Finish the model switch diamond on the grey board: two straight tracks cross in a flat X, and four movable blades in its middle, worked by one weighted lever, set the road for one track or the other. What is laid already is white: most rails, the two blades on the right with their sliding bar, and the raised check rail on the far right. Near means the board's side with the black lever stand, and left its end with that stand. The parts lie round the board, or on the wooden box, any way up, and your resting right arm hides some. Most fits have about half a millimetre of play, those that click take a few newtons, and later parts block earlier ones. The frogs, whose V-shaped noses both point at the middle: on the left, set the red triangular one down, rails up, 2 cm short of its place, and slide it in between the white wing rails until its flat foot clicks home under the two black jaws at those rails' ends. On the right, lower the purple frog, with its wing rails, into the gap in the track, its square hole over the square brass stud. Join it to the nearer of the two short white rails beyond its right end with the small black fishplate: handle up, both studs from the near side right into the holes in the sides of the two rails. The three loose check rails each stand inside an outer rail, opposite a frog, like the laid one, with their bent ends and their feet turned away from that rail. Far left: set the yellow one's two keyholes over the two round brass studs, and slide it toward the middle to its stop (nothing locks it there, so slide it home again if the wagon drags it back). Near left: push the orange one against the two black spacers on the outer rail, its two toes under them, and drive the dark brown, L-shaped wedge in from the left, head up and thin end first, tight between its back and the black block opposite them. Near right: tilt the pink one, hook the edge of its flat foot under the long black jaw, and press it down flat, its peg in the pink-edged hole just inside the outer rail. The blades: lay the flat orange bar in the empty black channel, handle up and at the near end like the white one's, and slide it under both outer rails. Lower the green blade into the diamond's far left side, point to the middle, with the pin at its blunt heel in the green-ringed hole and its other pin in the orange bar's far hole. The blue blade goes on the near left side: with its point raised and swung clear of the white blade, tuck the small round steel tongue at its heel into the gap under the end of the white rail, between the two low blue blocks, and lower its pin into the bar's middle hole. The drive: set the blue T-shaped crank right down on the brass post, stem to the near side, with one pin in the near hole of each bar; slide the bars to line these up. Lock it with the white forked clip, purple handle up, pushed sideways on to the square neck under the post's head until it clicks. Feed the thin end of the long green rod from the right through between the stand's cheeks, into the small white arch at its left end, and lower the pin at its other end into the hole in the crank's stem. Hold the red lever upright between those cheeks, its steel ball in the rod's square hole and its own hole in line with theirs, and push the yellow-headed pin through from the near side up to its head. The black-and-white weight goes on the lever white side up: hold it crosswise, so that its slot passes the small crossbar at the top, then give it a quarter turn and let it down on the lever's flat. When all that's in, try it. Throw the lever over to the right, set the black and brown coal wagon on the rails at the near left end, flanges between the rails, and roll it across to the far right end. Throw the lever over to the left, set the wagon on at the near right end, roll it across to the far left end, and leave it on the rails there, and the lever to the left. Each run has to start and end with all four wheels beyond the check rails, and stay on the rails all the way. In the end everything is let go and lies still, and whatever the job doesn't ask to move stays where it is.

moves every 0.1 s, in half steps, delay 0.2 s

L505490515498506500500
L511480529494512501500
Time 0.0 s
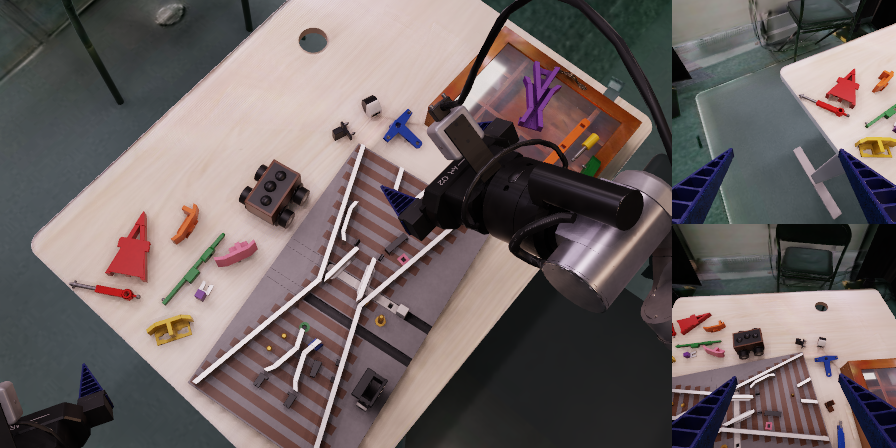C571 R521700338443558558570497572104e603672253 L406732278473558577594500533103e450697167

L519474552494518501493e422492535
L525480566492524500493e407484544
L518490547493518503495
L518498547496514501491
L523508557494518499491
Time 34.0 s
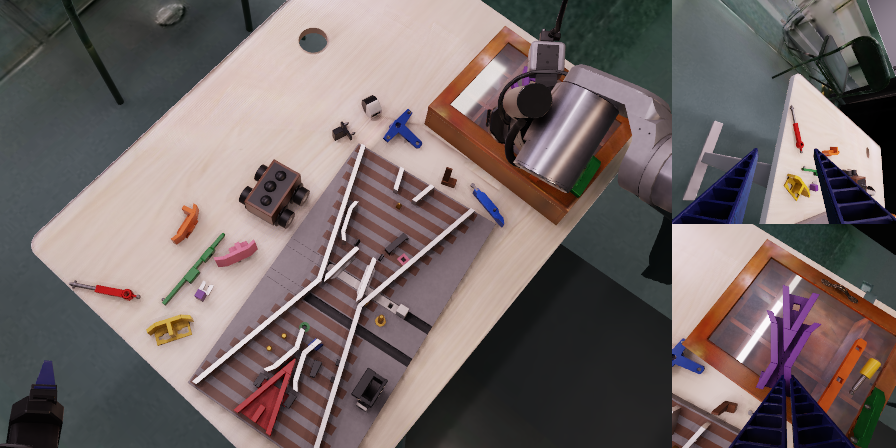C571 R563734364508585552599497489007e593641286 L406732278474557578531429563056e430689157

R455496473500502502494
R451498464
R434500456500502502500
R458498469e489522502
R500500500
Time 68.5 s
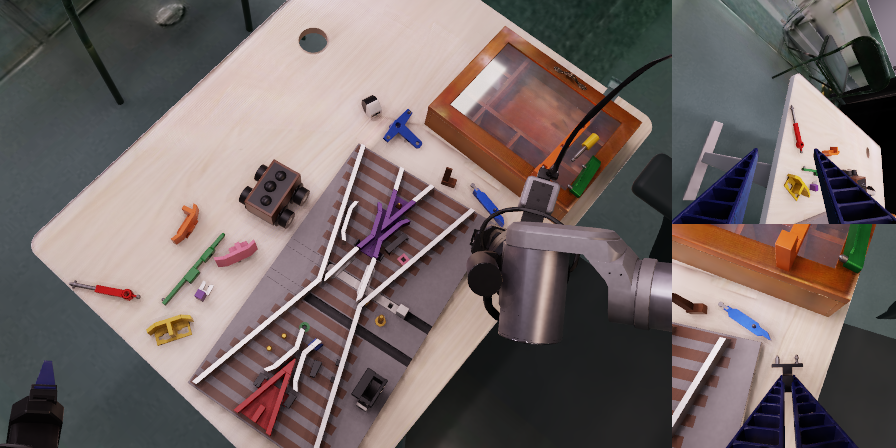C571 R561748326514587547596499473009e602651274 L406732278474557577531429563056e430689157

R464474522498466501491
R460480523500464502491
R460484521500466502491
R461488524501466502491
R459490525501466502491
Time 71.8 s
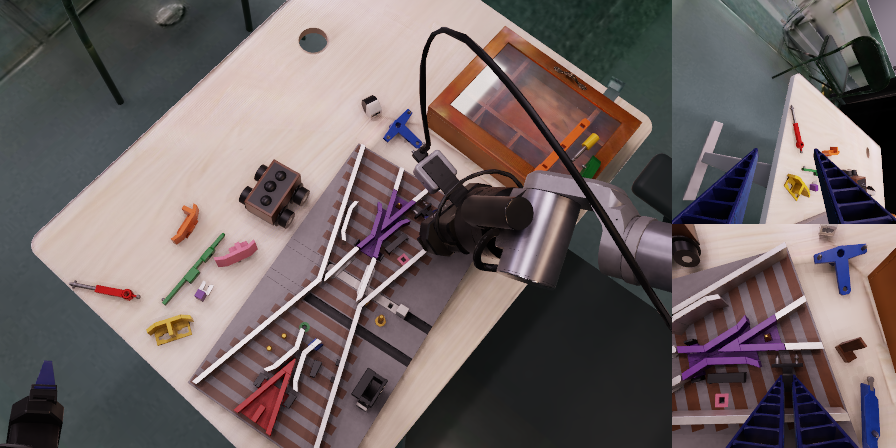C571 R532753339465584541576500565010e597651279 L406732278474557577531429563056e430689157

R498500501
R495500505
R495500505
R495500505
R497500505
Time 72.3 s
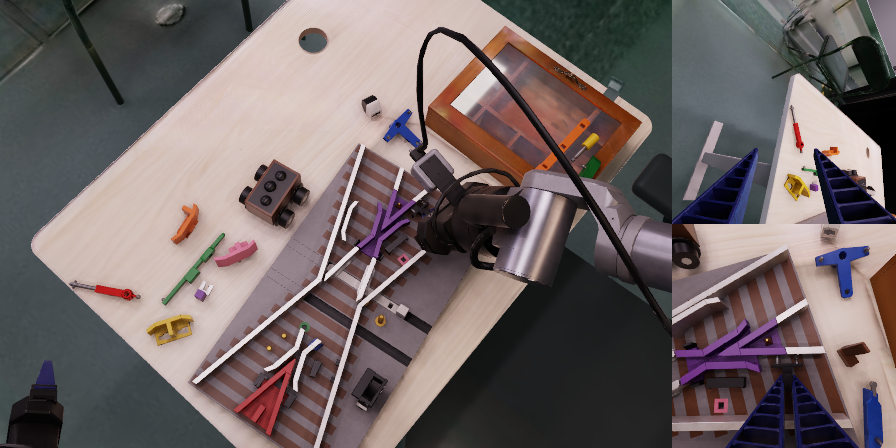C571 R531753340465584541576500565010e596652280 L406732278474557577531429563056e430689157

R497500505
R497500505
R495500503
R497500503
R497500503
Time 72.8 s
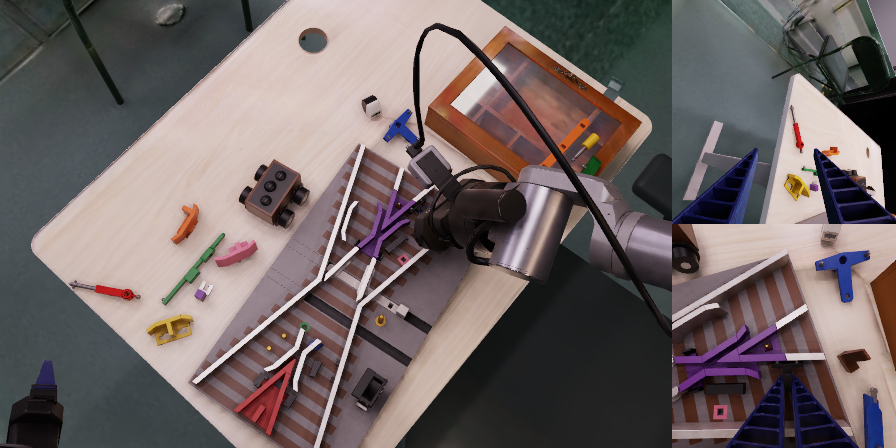C571 R531753341465584541576500565010e595652280 L406732278474557577531429563056e430689157

R497500503
R497500503
R495500505
R500500500
R500500500
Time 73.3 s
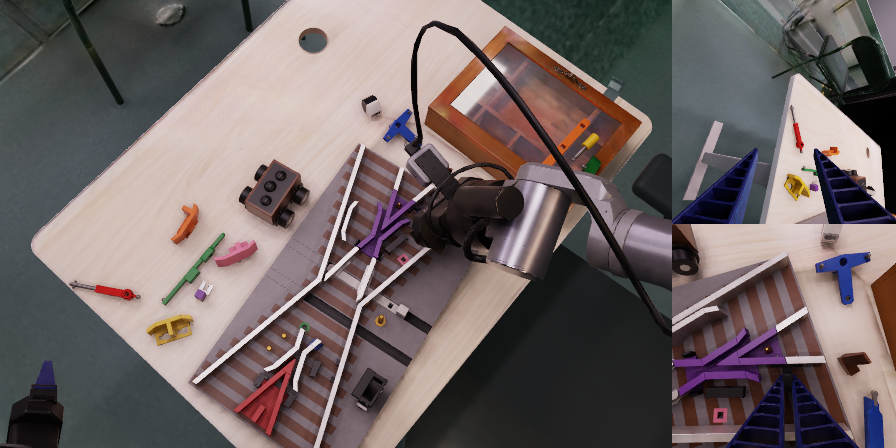C571 R530753342465584541576500565010e594652281 L406732278474557577531429563056e430689157

hold
hold
hold
R500500500500500500515
R500500500500500500515
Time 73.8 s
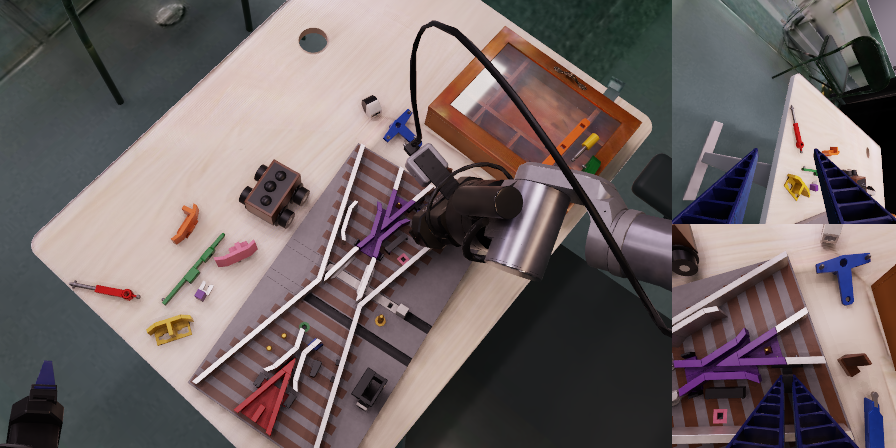C571 R530753342465584541576500565010e594653281 L406732278474557577531429563056e430689157

R500500500500500500510
hold
hold
hold
hold
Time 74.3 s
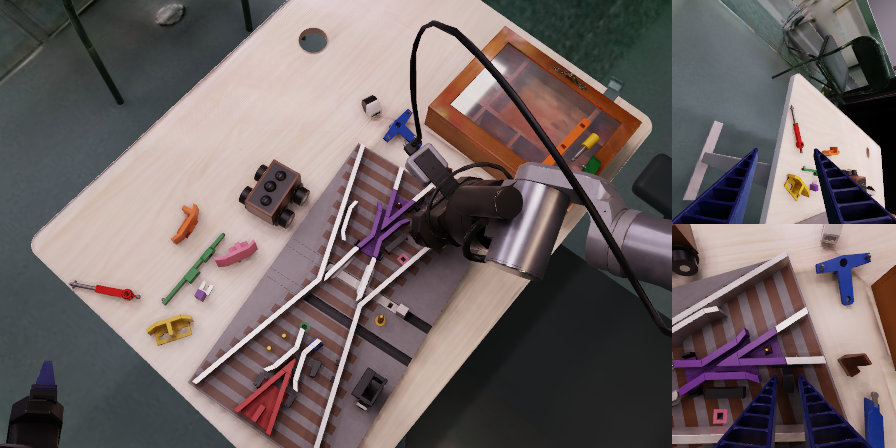C571 R530753342465584541576500565023e595651281 L406732278474557577531429563056e430689157

R506482491
R514464483
R505456481495506503500
R487460476490512506500
R473470477484520508500
R469478482481526512500
R458480486480526514500
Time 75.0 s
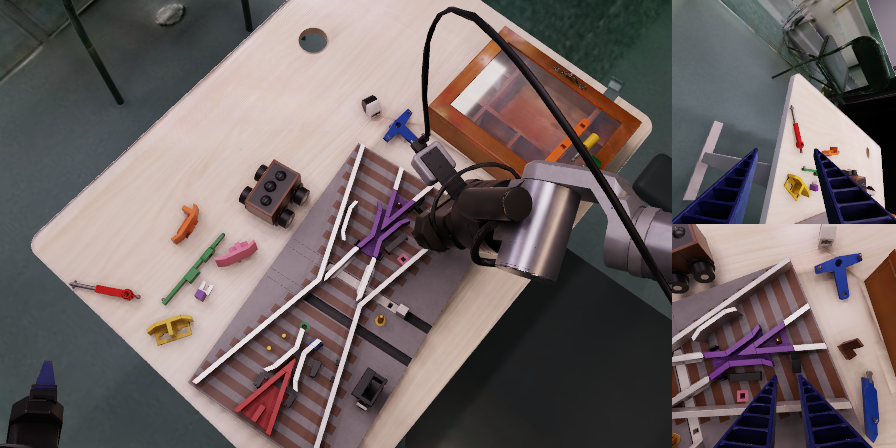C571 R530745336466586538581507558023e597647281 L406732278474557577531429563056e430689157

R455482483479526511500
R451484482479528511500
R449484482479528511500
R445486481479528509507
R443486482479528509507
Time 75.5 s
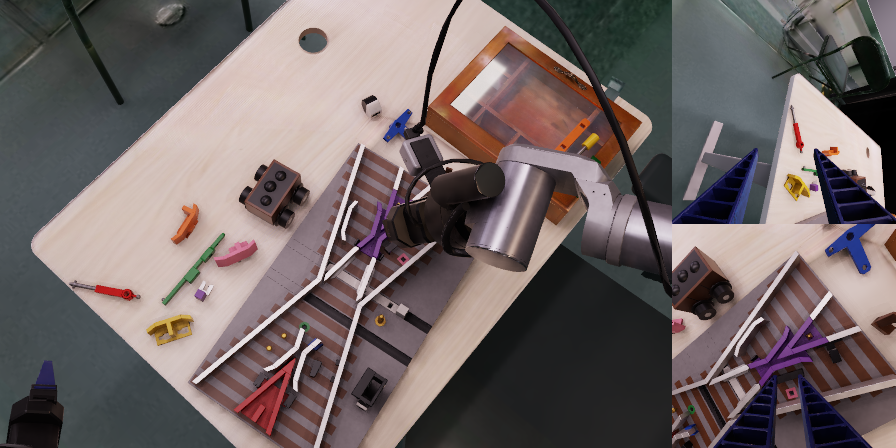C571 R519742331465589529591525532023e593650283 L406732278474557577531429563056e430689157

R437488479479528509505
R439490479480530508500e461532507
R436490476480528508500e457534508
R435490478480528508500
R433492478478530505505
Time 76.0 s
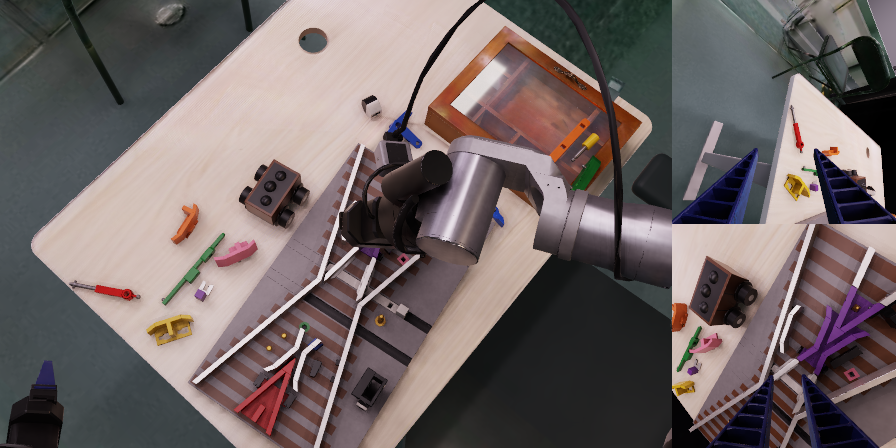C571 R503740325465591521594535500030e583656286 L406732278474557577531429563056e430689157

R431492478478530505505
R431494478478528505505
R434496476478528505500
R434496476478530505500
R434496476479530503500
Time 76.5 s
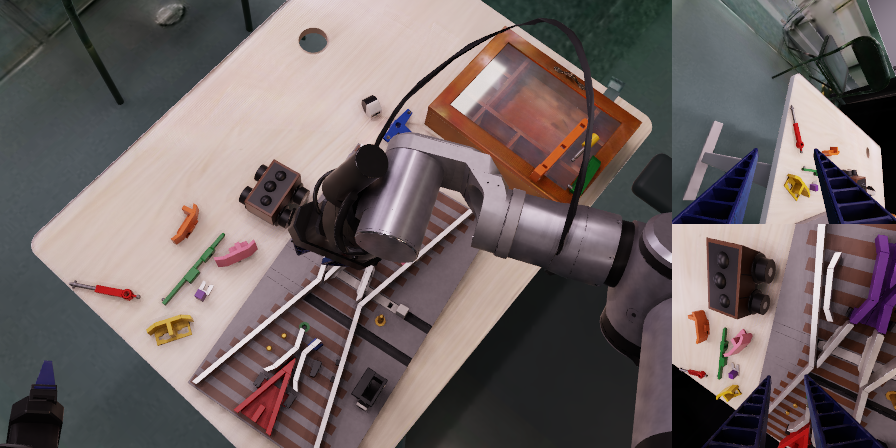C571 R486739318466593511587536468036e570662287 L406732278474557577531429563056e430689157

R433498478479530503500
R435498478479530501500
R439500479479530501500
R439500481479530501500e439516490
R443504482480530499500e439516488
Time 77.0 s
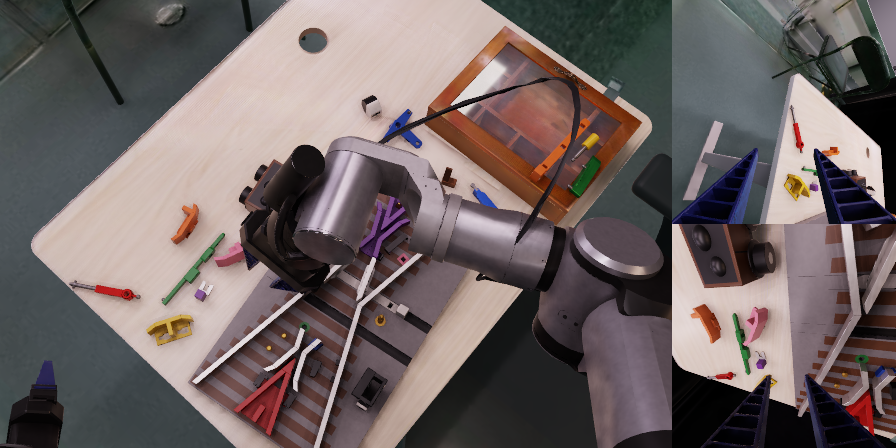C571 R469740311465594502573529438036e556666287 L406732278474557577531429563056e430689157

R443502480480530499500
R448502484480530499500
R452504485480530497500
R473502492488518499500
R475502492488516499500
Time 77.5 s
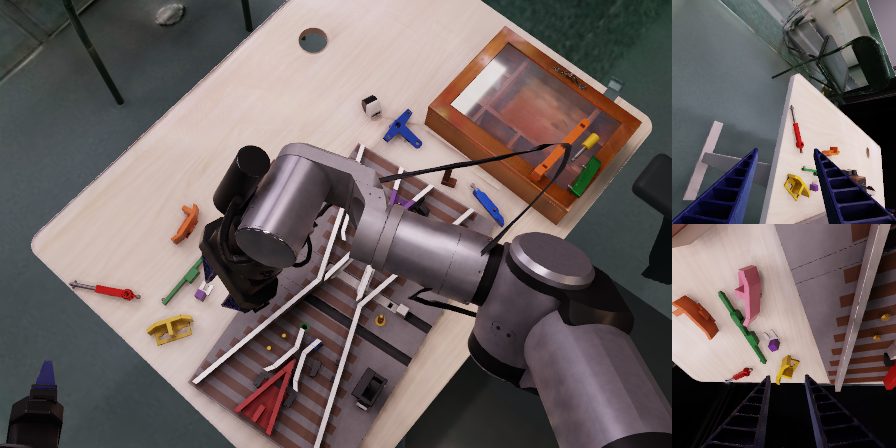C571 R455741306466594494553514416036e542668284 L406732278474557577531429563056e430689157

R473504494484522496500
R471502491486518499500
R481502495492512500500
R484504496494510499500
R481502493494508499500
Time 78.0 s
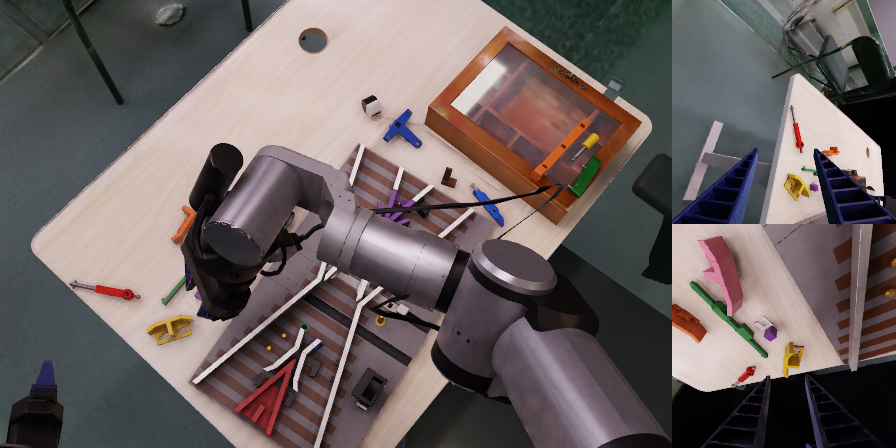C571 R450743304466593489541504409036e534667283 L406732278474557577531429563056e430689157

R484502498496506499500
R486502499496506499500
R486502497496508501500
R485502494496508501500
R491500496
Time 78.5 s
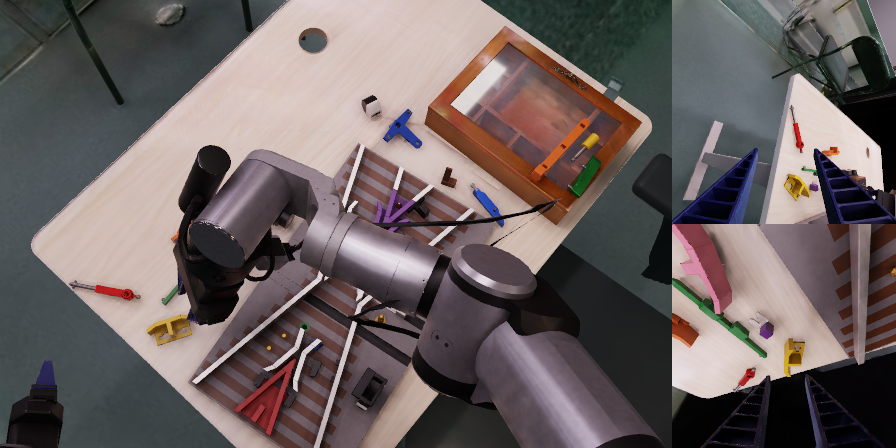C571 R446744303466593488535500406036e530667281 L406732278474557577531429563056e430689157

R494498499
R497496503
hold
hold
hold
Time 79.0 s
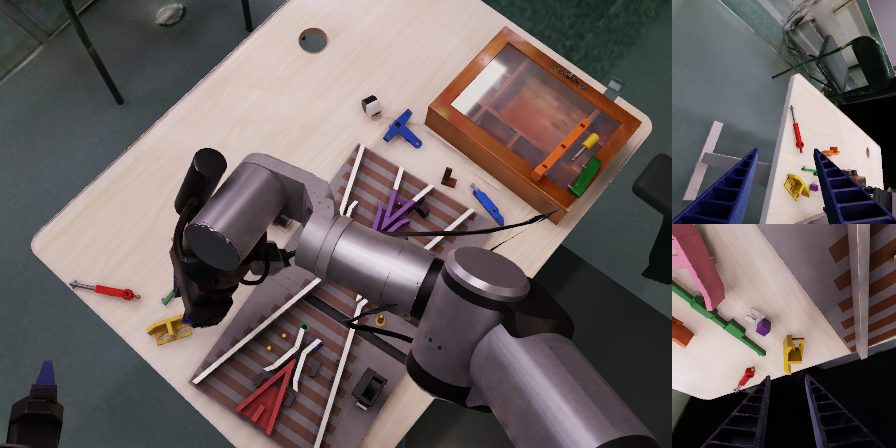C571 R445744302466593487533499406036e528667281 L406732278474557577531429563056e430689157

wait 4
R498508500500500500485
R495516497500500498485
R493518494500502498491
R493518496
R496518499
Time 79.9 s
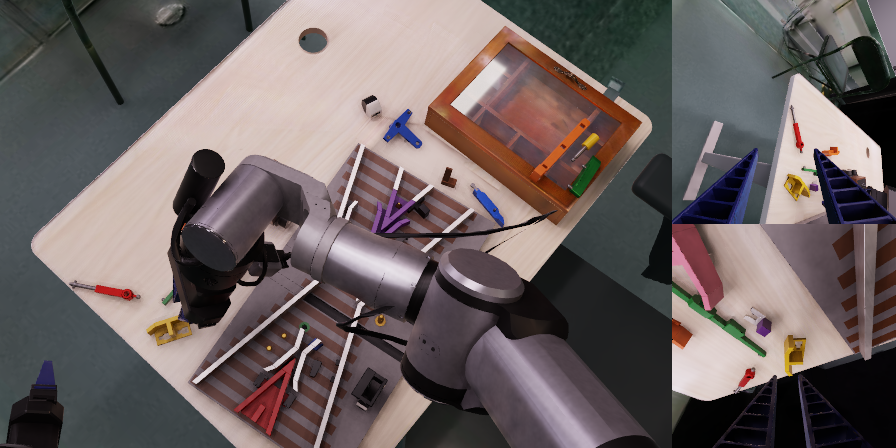C571 R444746302466593487533499405023e526666280 L406732278474557577531429563056e430689157

R497518497
R495518497501500496500
R495518497
R494516499
R498516500502502499500
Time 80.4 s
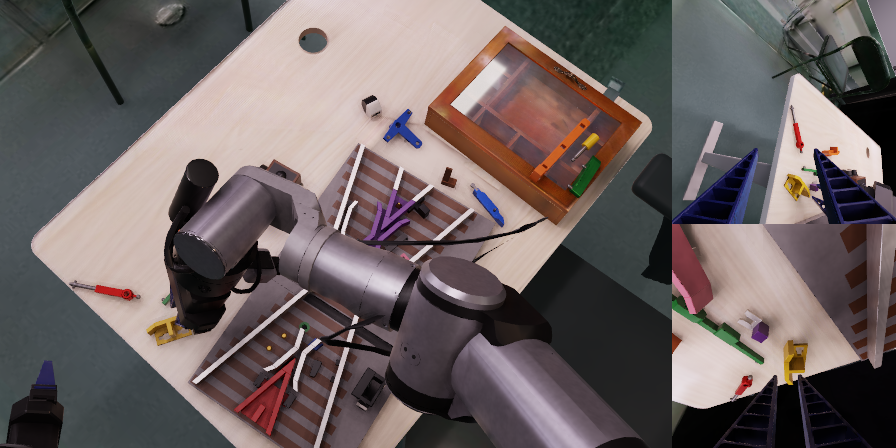C571 R442750301467594488533499405023e522666278 L406732278474557577531429563056e430689157

R499510498e497494503
R499512498e493492503
R503516505
R500512500
R499506498
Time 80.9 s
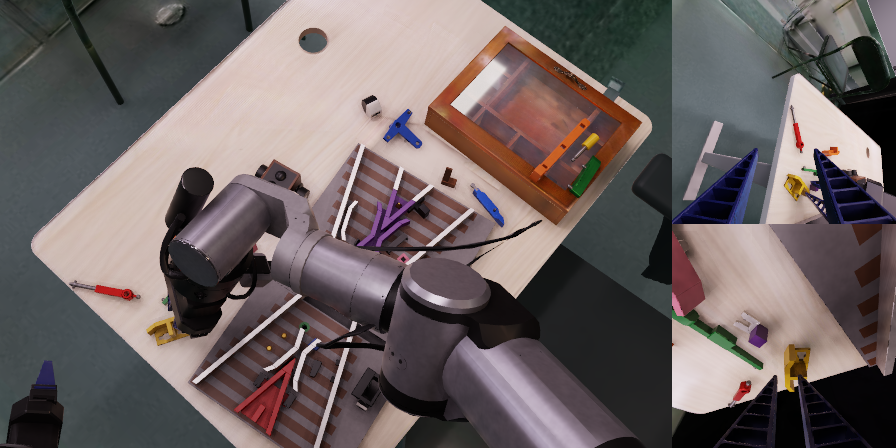C571 R441753301468594489532500405023e520664277 L406732278474557577531429563056e430689157

R500504500
R499502498500500500477
R499502498500500500477
R500502500500500500490
R500500500500500500495
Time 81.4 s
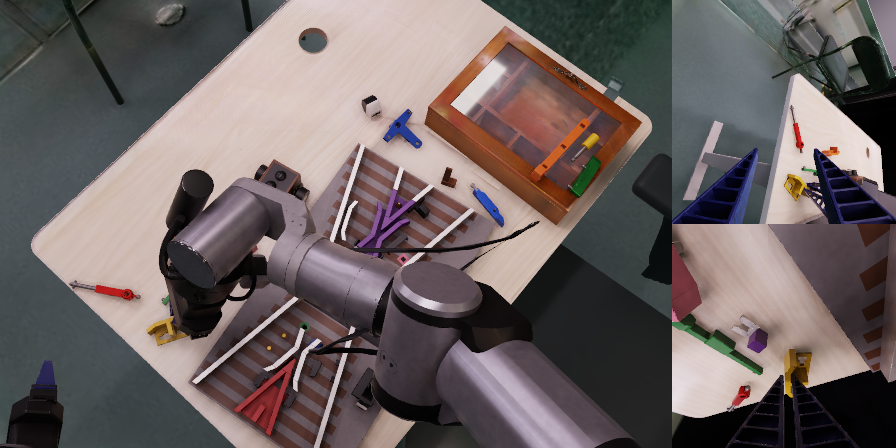C571 R441754301468594489532500405005e518664276 L406732278474557577531429563056e430689157

R500500500500500500495
R500502500500500500495
hold
hold
hold
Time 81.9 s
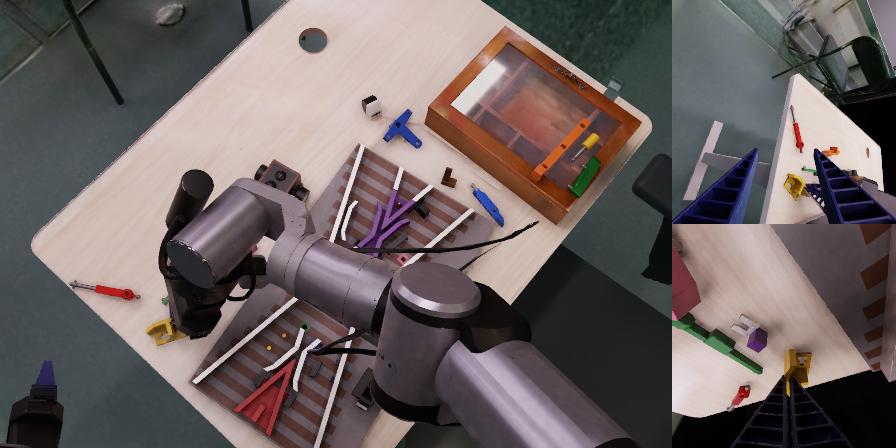C571 R441754301468594489532500405005e519664277 L406732278474557577531429563056e430689157

hold
R500482498
R500462498
R523450499500490500495
R544448496500482500495
R563460494500480498495
R564472489500478500495
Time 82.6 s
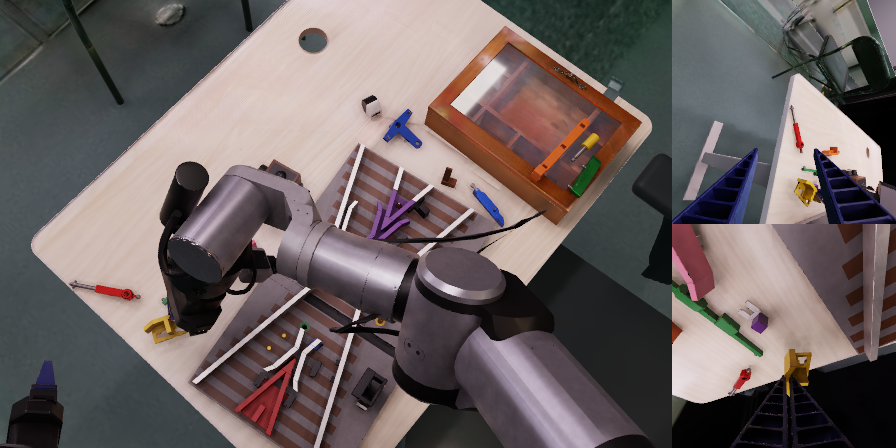C571 R445745301469594487537500407005e527664281 L406732278474557577531429563056e430689157

R564482489500480500495
R568492491500482500495
R568498490498482500495
R566502491498484500495
R540500495500490500495
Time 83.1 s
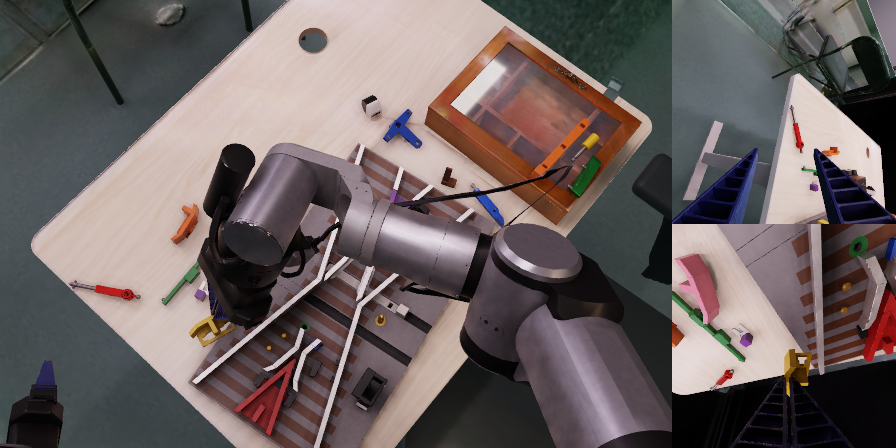C571 R462741298472594482553500415005e542666286 L406732278474557577531429563056e430689157

R532508495500492500495
R530512495500490500495
R531514497498492500495
R524510495498492500495
R521510497
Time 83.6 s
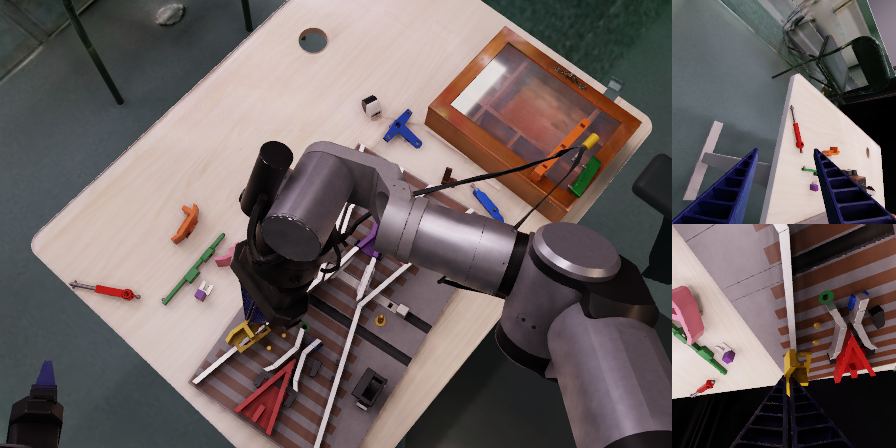C571 R470743297473594479561500420005e550667287 L406732278474557577531429563056e430689157

R518508500500496500495
R517508498
R515506497498496500495
R515506497
R514506501500496500495
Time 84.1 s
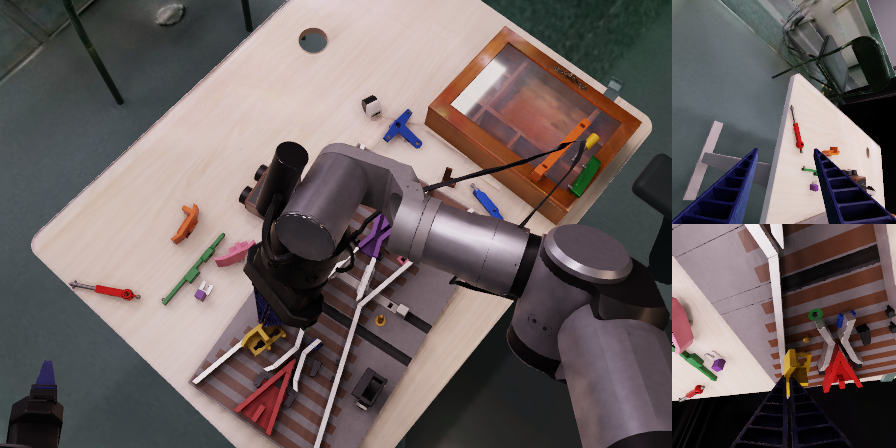C571 R474745297474594478564500423005e553667286 L406732278474557577531429563056e430689157

R508504500
hold
hold
hold
R502504499498502500506
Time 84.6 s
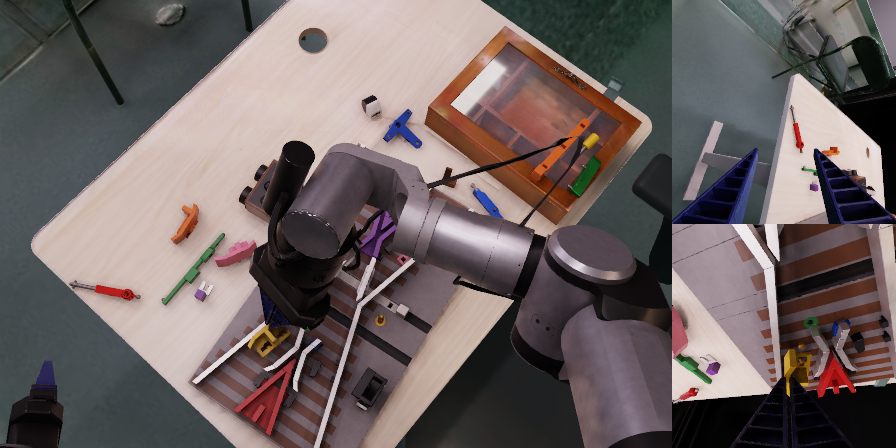C571 R476746297474594477565500424005e553668286 L406732278474557577531429563056e430689157

R502510499
R502514500
R500516498
R502512499
R502510499
R500508500
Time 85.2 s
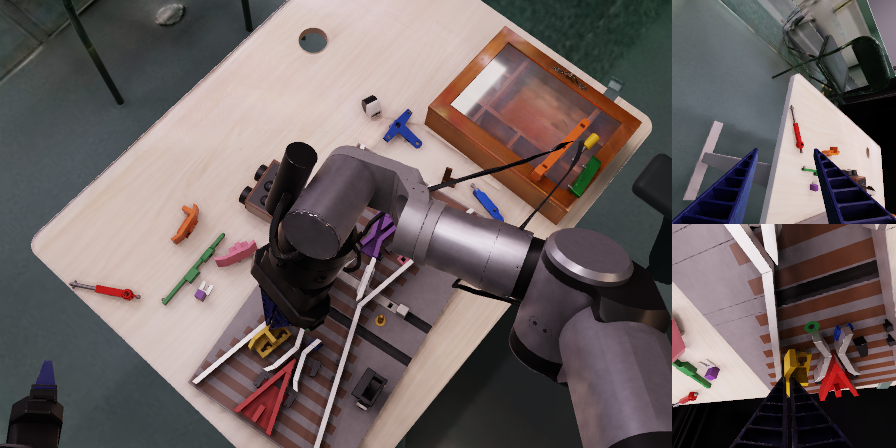C571 R476748297474594477565499424006e553668286 L406732278474557577531429563056e430689157

R500508498
R502508499
R502508499
R502508499
R500506498
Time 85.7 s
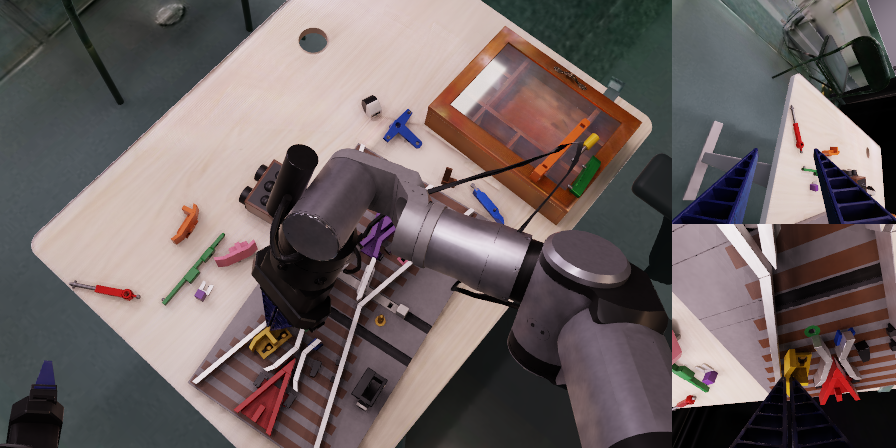C571 R476749297474594477565499424006e553669285 L406732278474557577531429563056e430689157

R500506498
R500506500
R502506500
R502506500
R500504498
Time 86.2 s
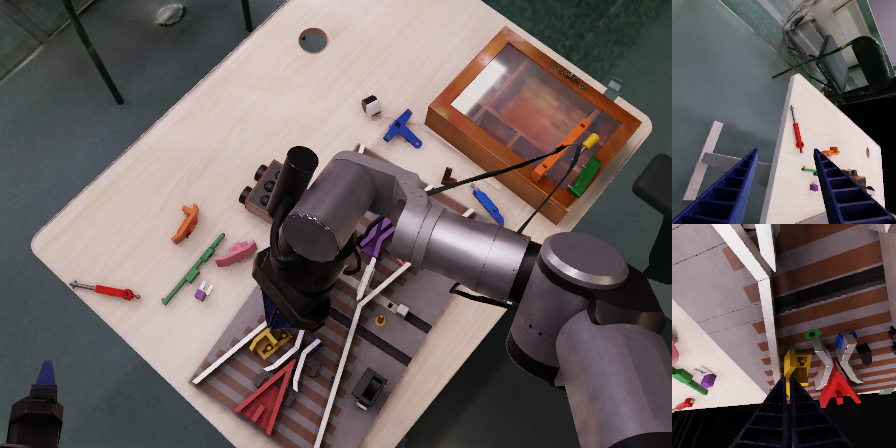C571 R476750297474594477565499424006e552669285 L406732278474557577531429563056e430689157

R500504498
R500506498
R500506498
R500504498
R500500500
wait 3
R500504500
R502506499500500502500
R502504499
R502504499
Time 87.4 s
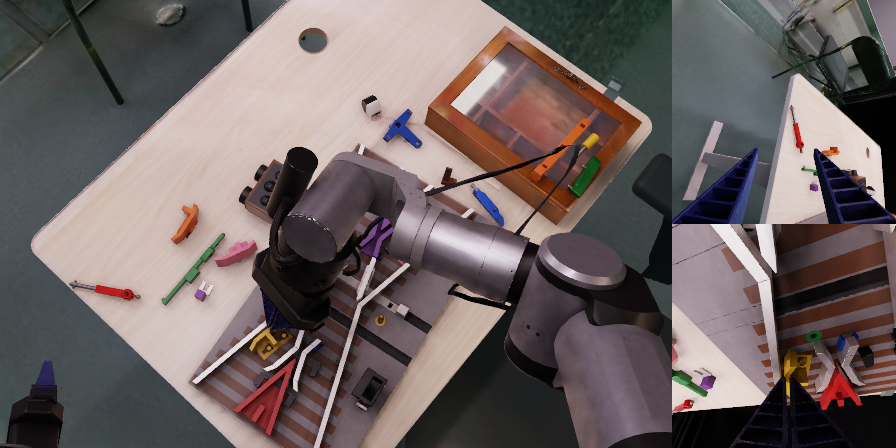C571 R476751297473594477565500424006e552669285 L406732278474557577531429563056e430689157

R506504501
R508504502
R509504504
R509504504
R511504505
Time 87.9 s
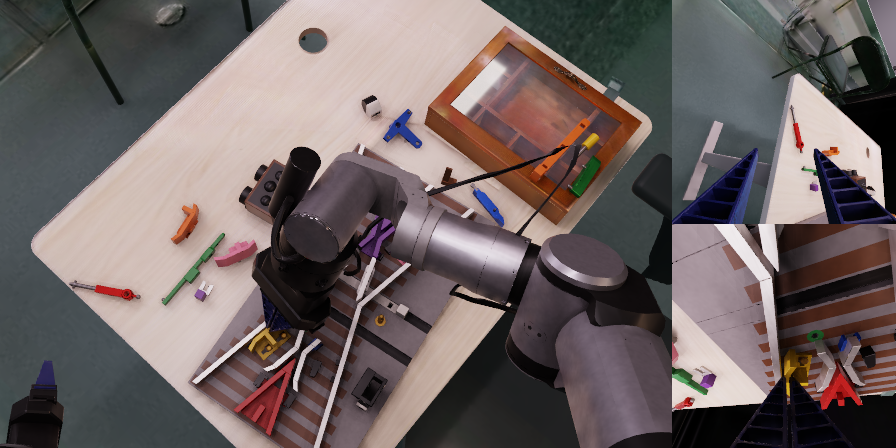C571 R476751297472593477565500424005e552670285 L406732278474557577531429563056e430689157

R513504507
R513504507
R513504507
R513504507
R513504507
